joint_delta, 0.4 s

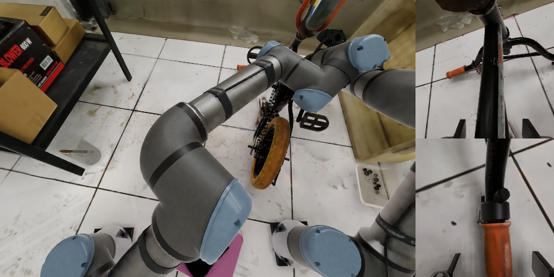R joints -108 -136 -80 -43 108 -71, 721 -617 22, 29 23 -93, 80 -60 10, 77. L joints -139 -141 -43 -57 121 -15, 603 -365 260, 66 3 -75, -33 -89 -32, 64. Camera 76 -9 741, 44 -3 -90, -3 -100 2

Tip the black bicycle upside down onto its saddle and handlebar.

R498526500478500498510 L476559497434509473499
